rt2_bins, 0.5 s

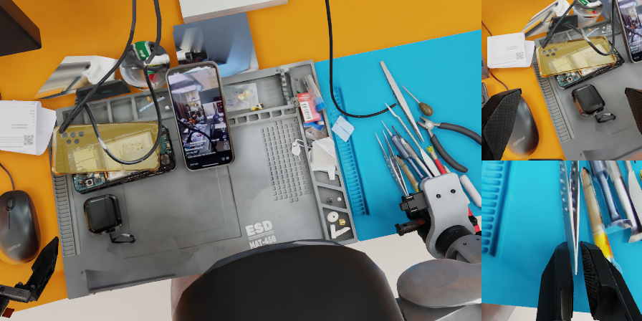R 109 -249 17, 61 6 -79, 11 -99 1, 9. L 162 273 173, 74 -33 -59, -38 -92 4, 82. Camera 104 18 698, 17 -4 -98, -21 -98 0

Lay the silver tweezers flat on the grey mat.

0 129 128 145 128 127 129 255 128 128 128 128 128 128 0
